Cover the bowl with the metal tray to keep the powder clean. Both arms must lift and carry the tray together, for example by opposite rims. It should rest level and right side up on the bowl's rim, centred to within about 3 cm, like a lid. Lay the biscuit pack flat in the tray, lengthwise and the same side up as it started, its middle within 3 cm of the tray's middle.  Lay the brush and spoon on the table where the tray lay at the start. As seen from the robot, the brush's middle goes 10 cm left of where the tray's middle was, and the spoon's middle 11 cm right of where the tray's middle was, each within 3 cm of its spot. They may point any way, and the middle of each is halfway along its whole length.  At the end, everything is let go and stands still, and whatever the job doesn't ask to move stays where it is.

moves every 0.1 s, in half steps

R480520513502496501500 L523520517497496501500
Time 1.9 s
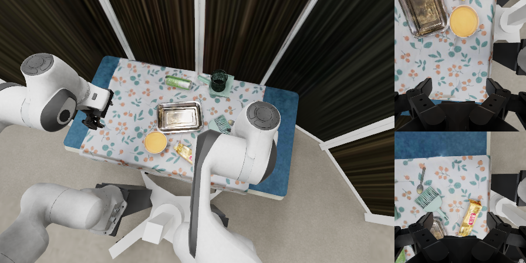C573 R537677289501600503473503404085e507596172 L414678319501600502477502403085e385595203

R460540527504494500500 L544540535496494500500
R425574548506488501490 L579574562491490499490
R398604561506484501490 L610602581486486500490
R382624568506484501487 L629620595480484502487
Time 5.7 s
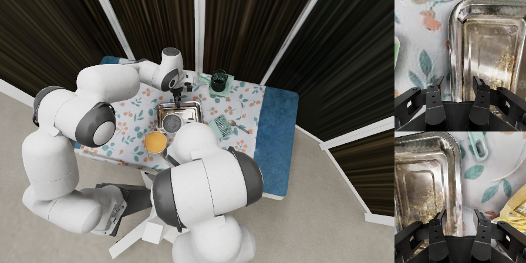C573 R479749324499598520504520402044e507601251 L476750365500597477506477403044e422620296

R496516510 L506518513504504498500
R498504511 L506506513505504496500
R500498507 L506502513505504496500
L505504510504504498500
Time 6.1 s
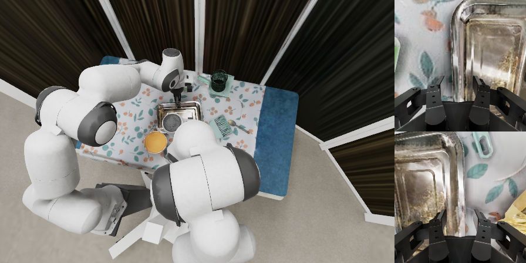C573 R478751326499598521504521402044e507602253 L476751365500598478506478403044e423621297

R501502498500500500460 L503506507502504497460
R500502496500500500460 L502506504501502498460
R500502496500500500460 L501506503501502498460
R500502496500500500469 L501506503501500498468
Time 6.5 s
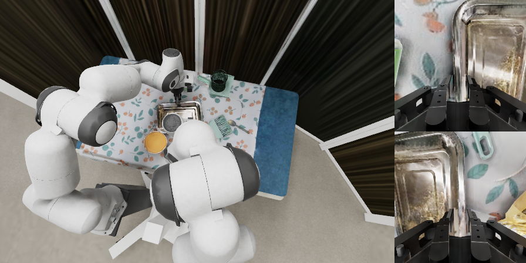C573 R478751326499598521504521402022e506602253 L476751366500598479504479402023e423621297

R500502496500500500478 L502504501500500500478
R502502497500502500485 L499502497498500499485
R505502496498502499485 L499502497498500499485
R505502496498502499485 L499502497498500499485
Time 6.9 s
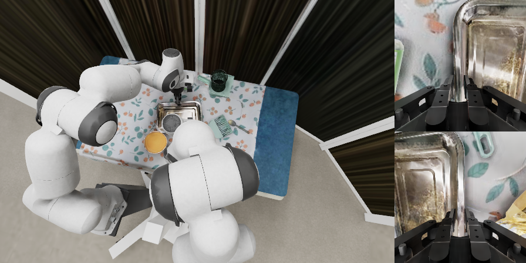C573 R478751326499598521504521402015e506602253 L476751367500598480504480402015e423622297

R505486496 L499486497
R505472496 L499472497
R505446496 L499446497
R505422496 L499422497
R508406495 L498406496
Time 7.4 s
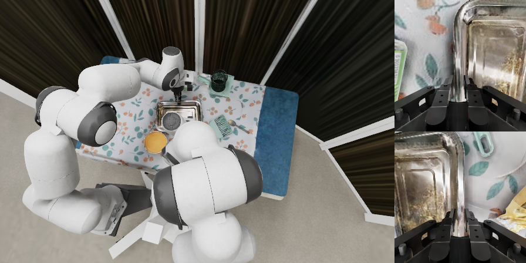C573 R477748326498598521503521402015e507601252 L477749367500598480503480402015e423621297

R507398493 L497398493
R507420488 L497418489
R510444485 L495444485
R509466482 L496466483
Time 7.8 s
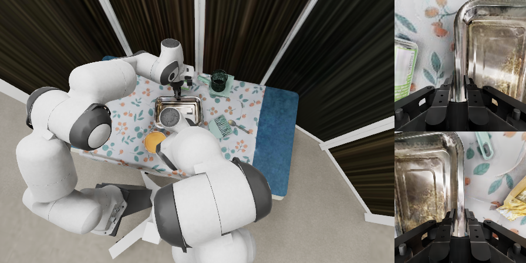C573 R477738328498598522502522402015e509596244 L477739368500598480502480402015e421617294

R509480482498496496490 L496480483
R510484485497496498490 L496484483
R510484485497496498490 L495484485
R508484486 L496484488
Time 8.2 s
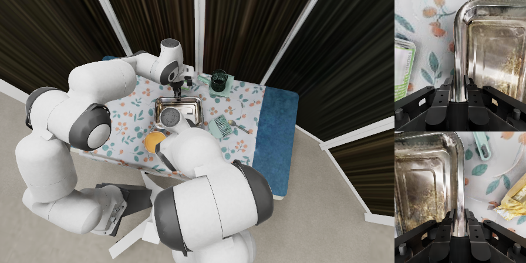C573 R478737326498598521503521402015e510595242 L477738367501598479503479402015e421616293

R506486490 L496484491
R504492493 L494486494
R505496496 L495492497
R504502498 L494498499
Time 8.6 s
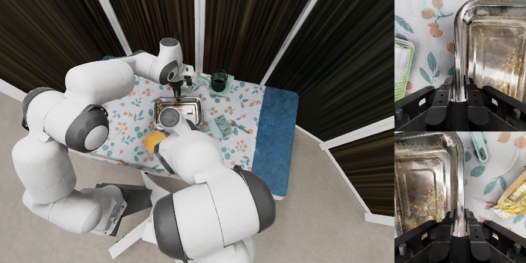C573 R478735325499598521504521402015e510594240 L477736366501598479504479402015e421615292

R503506499 L496502500
R503508502 L496504502
R503508502 L496502502
R502506504 L498502503
R502506504 L498502503
R502506504 L498502503
R502506504 L498502503
R502506504 L498502503
R502506504 L498502503
R493480493 L488476493
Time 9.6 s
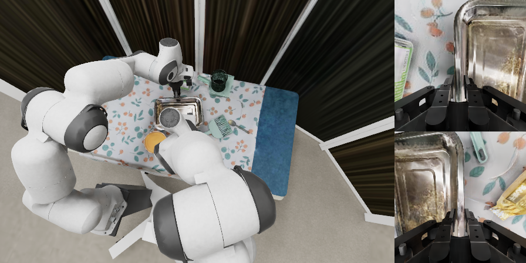C573 R478735325499598521504521402015e510594239 L477736366501598479504479402015e420614291

R486452482 L478450482
R457452447 L451450446502498501490
R434456414501498498490 L427452414
R417468384 L410464384
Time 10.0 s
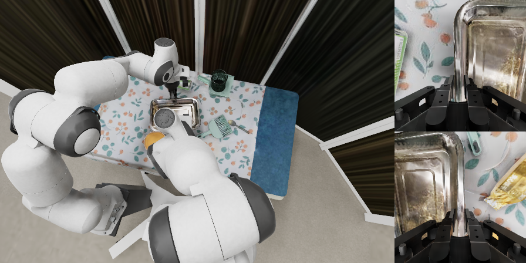C573 R472731320498598519505519402015e508592234 L470732361500598478506478403015e417609287

R410478366 L402476366
R408484360 L404482360
R411486359 L406484361503500495490
R417492368504500498490 L412490369504500493490
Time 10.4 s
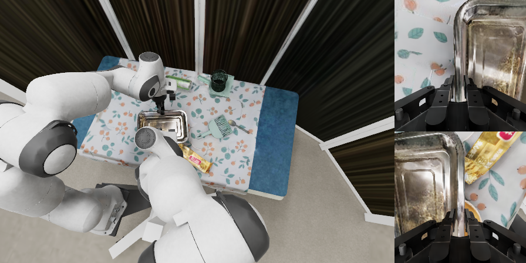C573 R458731302498598518506519402015e505590225 L456732343498597477506477403015e411599275

R422498376 L417496377504498493490
R448520410 L443516410505498492490
R471538441 L466536441507500493490
R489534472 L489530472507500493490
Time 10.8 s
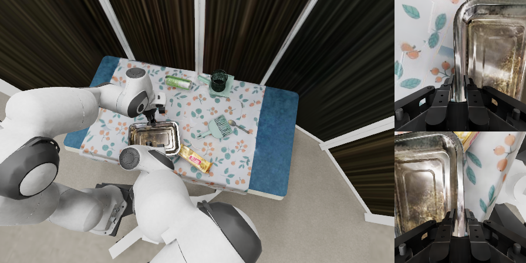C573 R450734289501598520508520402015e503589221 L446734330499597478508478403015e407594266

R497524489 L499522490504502493490
R497512498501502506490 L501510498503502495490
R497504501503504507490 L502506501
R496502500503504507490 L502504501
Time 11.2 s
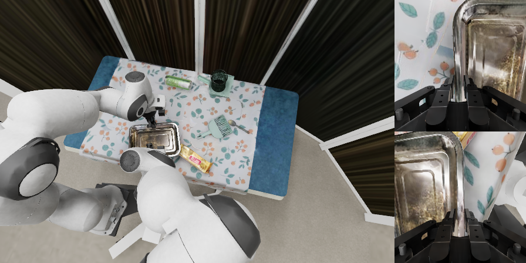C573 R450736288501598520508520402015e503590224 L446736329500598479508479402015e407593265

R496502500501504506490 L502504501
R496502500501502506525 L501506498500502496525
R497502498502502504525 L501506498499502497525
R497500498502500504525 L499504497499502497525
